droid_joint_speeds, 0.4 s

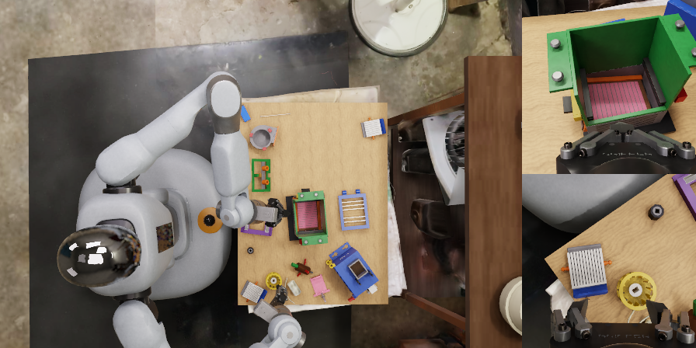R joints 31 22 -81 107 4 11 -72, 377 -265 89, -8 16 -98, 69 73 7, 71. L joints -32 -61 85 -120 -136 -4 -65, 467 1 112, 56 -14 -81, -23 -97 1, 0. Camera 343 132 1992, 2 1 -100, 99 -12 2

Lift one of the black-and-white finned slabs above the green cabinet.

[0.01, -0.06, -0.06, 0.24, -0.26, -0.08, -0.02, 0.31, 0.00, 0.00, 0.00, 0.00, 0.00, 0.00, 0.00, 1.00]
